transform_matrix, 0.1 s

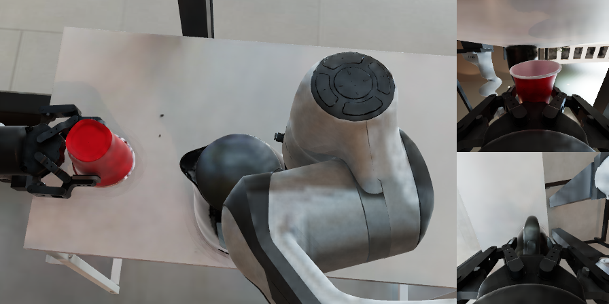R 362 -86 204, 0 1 -100, -99 15 0, 70. L 422 217 105, 2 -99 13, 100 3 3, 77. Camera 133 -3 1019, 32 3 -95, 8 -100 0
right matrix: -0.147 -0.989 0.000 0.362 -0.989 0.147 0.006 -0.086 -0.006 0.000 -1.000 0.204; gripper: 0.070
left matrix: 0.033 0.999 0.025 0.422 -0.133 0.029 -0.991 0.217 -0.991 0.030 0.134 0.105; gripper: 0.077

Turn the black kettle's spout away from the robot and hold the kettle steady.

right matrix: -0.146 -0.989 0.002 0.363 -0.989 0.146 0.001 -0.087 -0.002 -0.002 -1.000 0.205
left matrix: 0.001 1.000 -0.005 0.422 -0.158 -0.005 -0.987 0.224 -0.987 0.001 0.158 0.104
